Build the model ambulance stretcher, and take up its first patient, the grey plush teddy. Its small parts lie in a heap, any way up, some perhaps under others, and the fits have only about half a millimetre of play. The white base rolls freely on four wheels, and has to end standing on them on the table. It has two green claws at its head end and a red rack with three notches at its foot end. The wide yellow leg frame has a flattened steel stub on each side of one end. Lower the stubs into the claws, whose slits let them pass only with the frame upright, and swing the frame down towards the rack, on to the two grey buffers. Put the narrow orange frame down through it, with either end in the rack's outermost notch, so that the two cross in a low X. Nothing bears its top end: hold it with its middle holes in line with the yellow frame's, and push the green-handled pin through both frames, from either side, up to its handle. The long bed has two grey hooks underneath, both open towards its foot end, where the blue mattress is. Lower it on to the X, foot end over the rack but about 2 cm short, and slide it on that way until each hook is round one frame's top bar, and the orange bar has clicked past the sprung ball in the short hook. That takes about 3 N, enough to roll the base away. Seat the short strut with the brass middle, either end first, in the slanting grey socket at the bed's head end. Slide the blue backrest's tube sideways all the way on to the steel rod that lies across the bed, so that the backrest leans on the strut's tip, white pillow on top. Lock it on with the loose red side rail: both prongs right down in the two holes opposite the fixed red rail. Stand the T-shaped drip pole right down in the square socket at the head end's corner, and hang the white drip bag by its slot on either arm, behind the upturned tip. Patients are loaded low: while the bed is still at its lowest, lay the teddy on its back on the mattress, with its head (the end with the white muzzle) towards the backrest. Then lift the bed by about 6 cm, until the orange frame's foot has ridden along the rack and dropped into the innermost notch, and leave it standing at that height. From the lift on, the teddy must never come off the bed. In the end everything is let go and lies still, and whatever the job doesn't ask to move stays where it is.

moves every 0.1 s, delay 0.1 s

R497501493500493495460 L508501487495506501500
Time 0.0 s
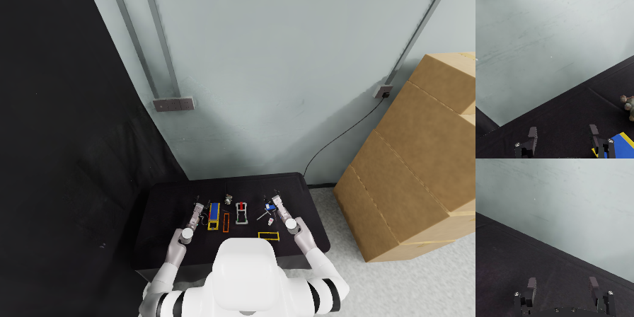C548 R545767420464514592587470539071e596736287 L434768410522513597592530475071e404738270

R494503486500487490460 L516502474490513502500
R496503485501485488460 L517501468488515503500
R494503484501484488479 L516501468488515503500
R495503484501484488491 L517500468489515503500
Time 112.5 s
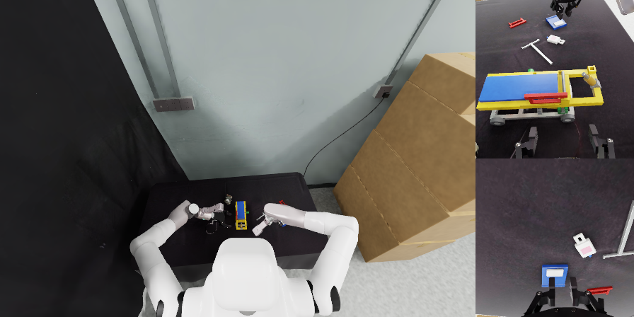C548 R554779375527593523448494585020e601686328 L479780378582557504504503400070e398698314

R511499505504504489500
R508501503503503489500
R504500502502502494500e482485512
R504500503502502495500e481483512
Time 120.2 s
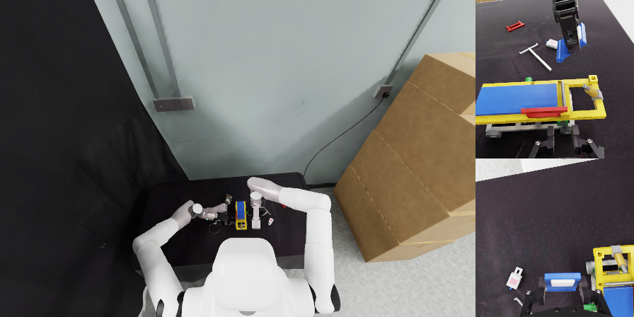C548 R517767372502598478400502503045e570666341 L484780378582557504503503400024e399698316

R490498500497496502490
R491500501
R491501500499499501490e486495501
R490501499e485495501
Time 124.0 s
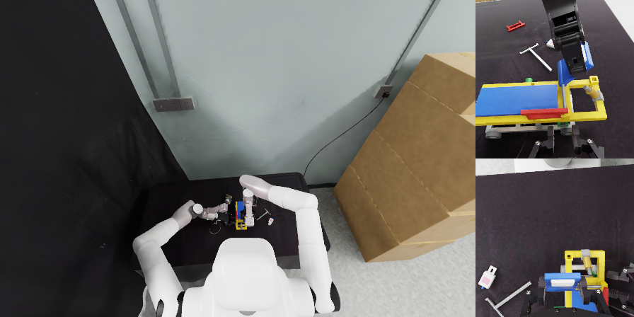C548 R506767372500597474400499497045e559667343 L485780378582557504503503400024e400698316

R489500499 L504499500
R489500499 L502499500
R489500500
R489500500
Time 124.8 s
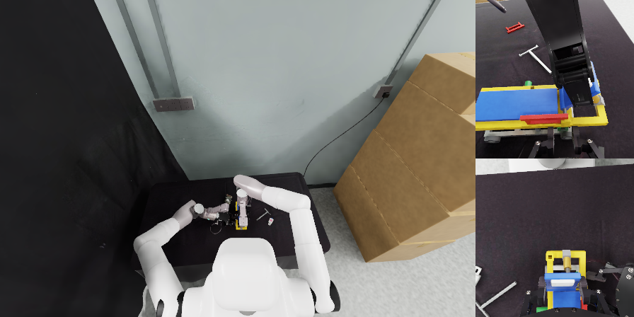C548 R498767372500597474400499497045e553669343 L486780378582557504503503400024e400698316

R495500500
R494500500
R495500500
R497501499503500500490
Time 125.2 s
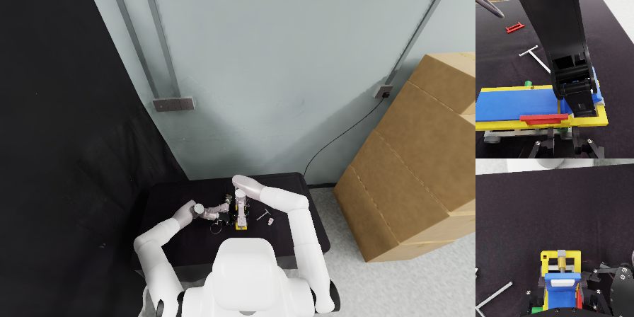C548 R496767372500597474400499497045e552669343 L486780378582557504503503400024e400698316

R499501498506500501490
R500500497503499501490
R500500498
hold
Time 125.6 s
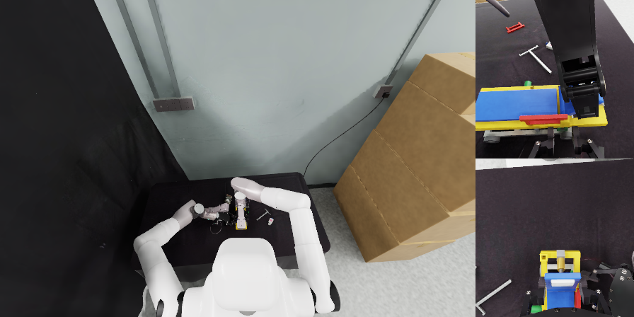C548 R496767371500598479400499496045e553667342 L486780378582557504503503400024e400698316

hold
hold
R499500500500500500514
R499500500500500500510
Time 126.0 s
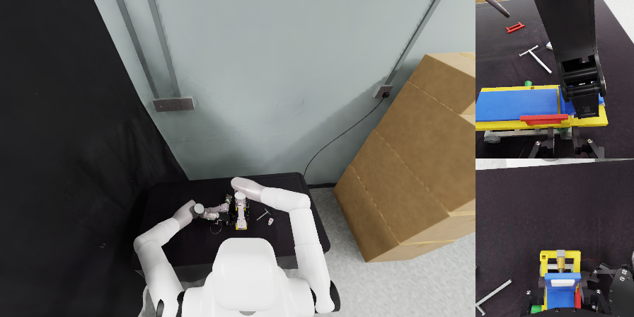C548 R496767371500598479400499496046e553667342 L486780378582557504503503400024e400698316

R500500500500500500507
hold
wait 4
R501493502 L495499500
R501486503 L489496499
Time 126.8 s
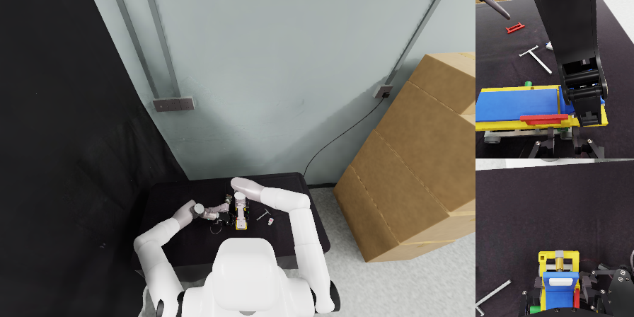C548 R496767371500598478400499496054e553666342 L486780378582557504503503400024e399698316

R511485511503505499500 L481491500
R521488517506509498500 L476486501499499501500
R529497519507511497500 L474501506498498505500
R530505518507511496500 L475517510498497508500
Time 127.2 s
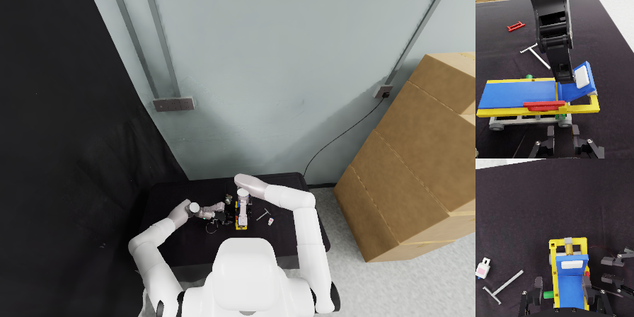C548 R503762377500599485400501507054e558663342 L478777378581559504504501400024e397696314

R526507513506509497500 L479521508498497508500
R526507513506509497500 L489512504499498504500
R529507515507510496500 L496505501
R526507513506509497500 L498503500
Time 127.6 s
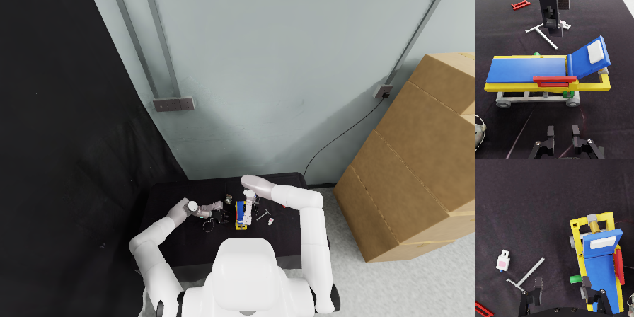C548 R515766383504600495403505522054e564662341 L473782380577564505506500400024e398696315

R525507513505509497500e518507500 L497502500
R529507516506511497500e520509500 L497502500
R523507512505510498500 L498502500
R523507512506509497500 L498501500
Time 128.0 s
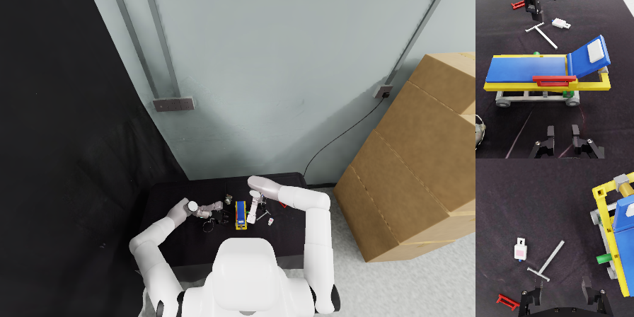C548 R526768389508600502407507537054e571663341 L473782380577564505506500400024e398696315

R528509515507510497500
R527508513505509497500e515509499
R526508513505510497500e515512499
R526508515506511498500
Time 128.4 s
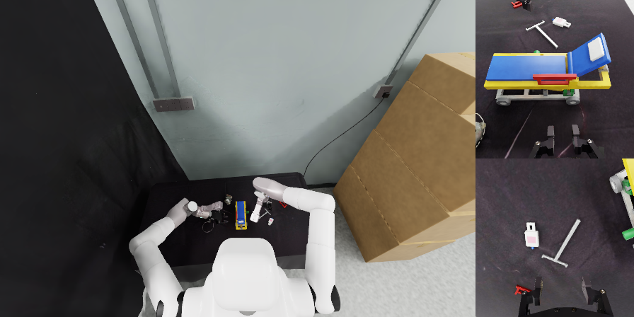C548 R537771395514599509414507550054e575665340 L473782380576564505507500400024e398696315

R525507513506509497500
R526507514506510497500
R528508516507511497500
R527507514506510497500e510513499
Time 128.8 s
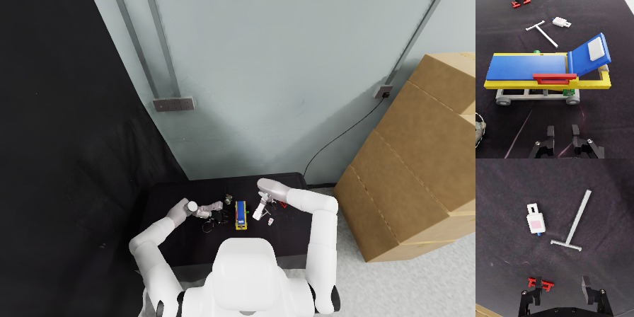C548 R548774401520597516423505563054e579668339 L473782380576564505507500400024e398696315

R526508513505510497500e510515499
R525508513505510498500
R524507513505509497500
R514504508504505498500
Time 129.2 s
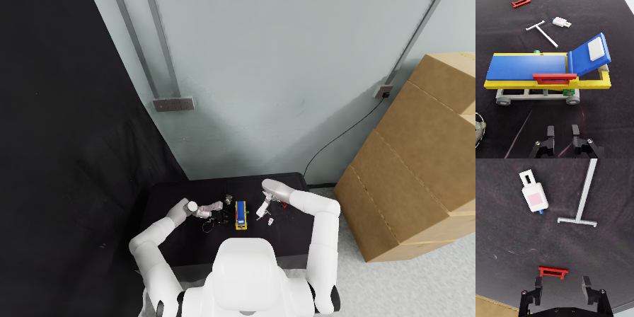C548 R558777406526594520432503573054e581672339 L473782380576564505507500400024e398696315

R511504506503504498500
R512504507503505499500
R513504507503505499500e504510499
R510503505502504499500e504509499
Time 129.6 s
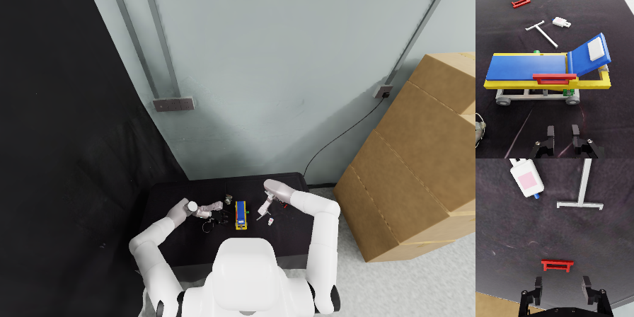C548 R563778409530593523437501577054e582674339 L473782380576564505507500400024e398696315

R507503503501503499500
R507501504502503499500
R506501504502503499500
R506502504
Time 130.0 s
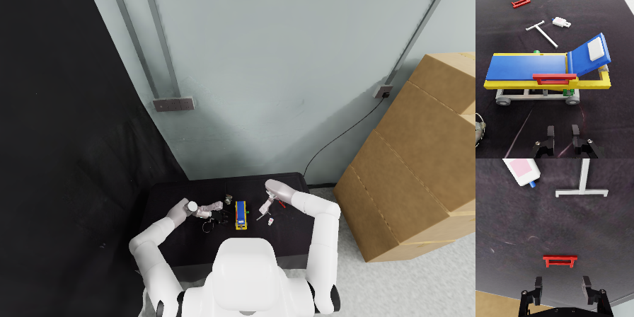C548 R566779410532592523440500580054e582676339 L473782380576564505507500400024e398696315

R506502504502502499500
R504501503
R502501501
hold
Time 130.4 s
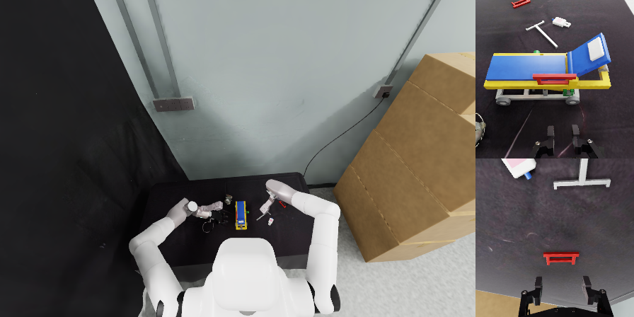C548 R568779411533591524442500581054e582676339 L473782380576564505507500400024e398696315

hold
hold
R500500501500500500514
R500500501500500500514
R499500500500500500509
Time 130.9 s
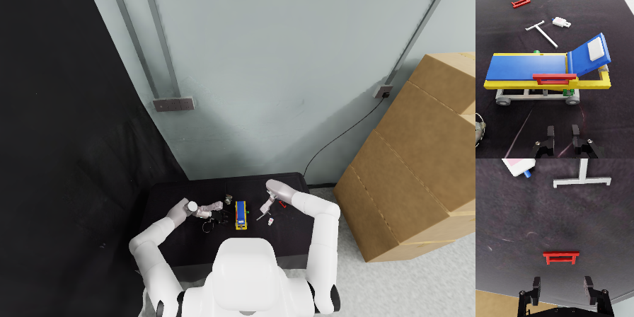C548 R568779411533591524442499581063e582677339 L473782380576564505507500400024e398696315

hold
hold
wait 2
R501510501
R502517502
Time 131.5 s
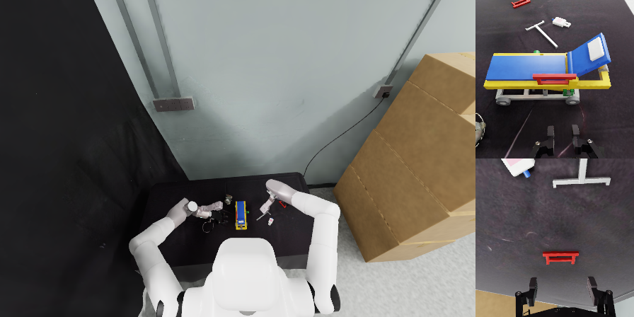C548 R568780412533591524442499581068e582678339 L473782380576564505507500400024e398696315

R503518501
R503511502
R503509502
R503509502
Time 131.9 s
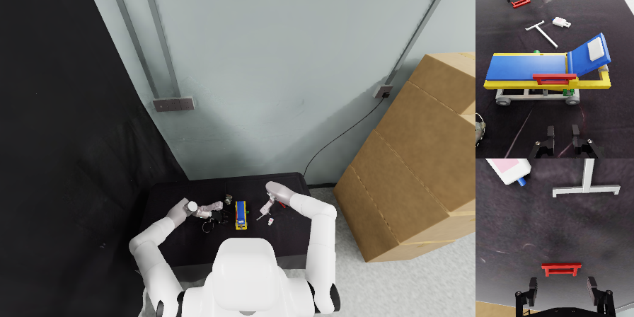C548 R568786412533591524442499581068e580681339 L473782380576564505507500400024e398696315

R503509501
R502508501
R502506501
R502506501
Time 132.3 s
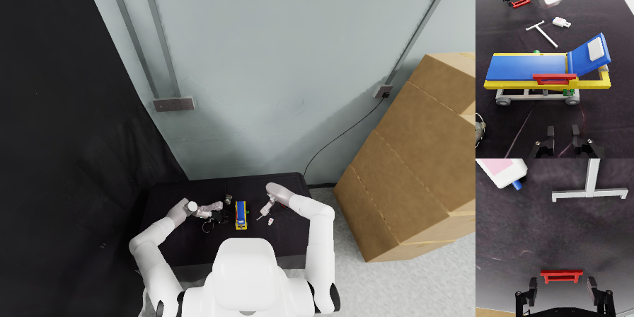C548 R569789412533592524442499581068e579684339 L473782380576564505507500400024e398696315

R503506502e500510499
R502505502e501509499
R501503500
R502500500
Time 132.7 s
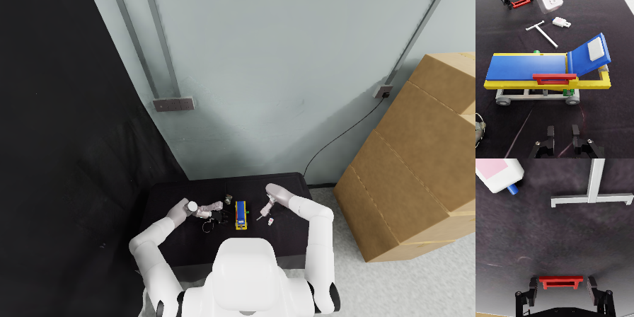C548 R569791413533591524441499581068e579686339 L473782380576564505507500400024e398696315

R502499500
R502499500
hold
hold
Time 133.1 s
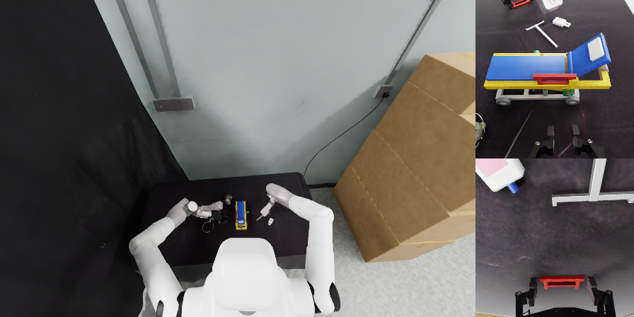C548 R570791413533591524442499581068e579686339 L473782380576564505507500400024e398696315

hold
R500500500500500500477
R500500500500500500477
R500500500500500500486
R500500500500500500490
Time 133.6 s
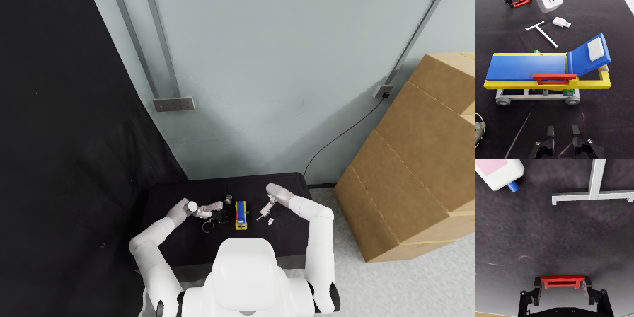C548 R570791413533591524442499581057e580686339 L473782380576564505507500400024e398696315

R500500500500500500490
R500500500500500500490
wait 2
R500494500
R500488500
R500477501
R500471501
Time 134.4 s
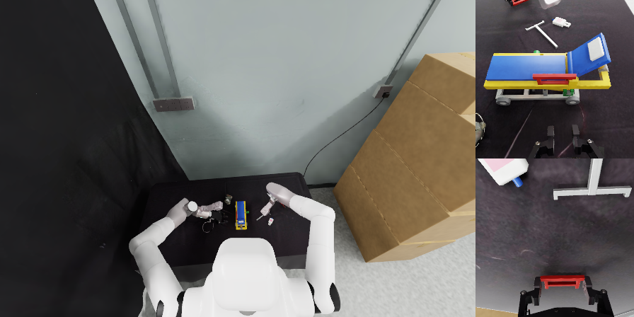C548 R570787412533591523442500581057e581683339 L473782380576564505507500400024e398696315

R500480502
R500494501
hold
hold
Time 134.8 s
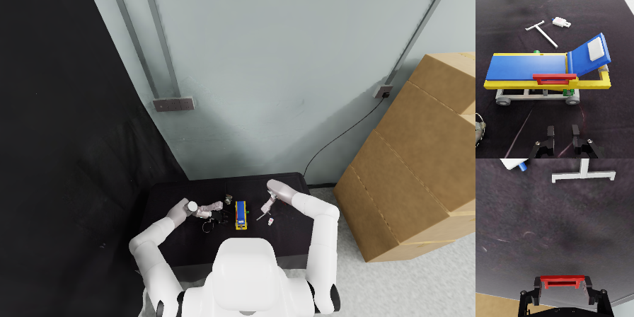C548 R569782413533591524442499581057e583680338 L473782380576564505507500400024e398696315

hold
R489498494497503507490
R478496489494505515490
R473493489494505518490
R474492489495505518490
R473492488495505518490
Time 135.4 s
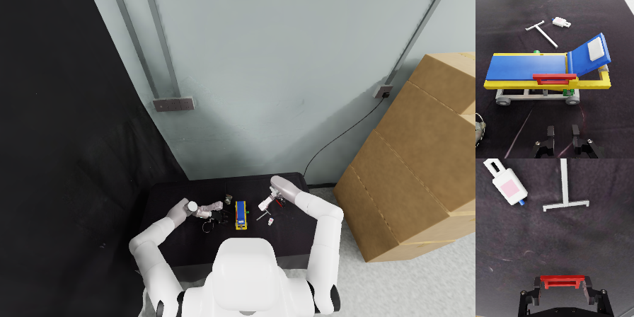C548 R559780408511598514449493586057e587680337 L473782380576564505507500400024e398696315

R473493488494505518490
R473494488494505518490
R474494488494506517490
R474494488494506517490
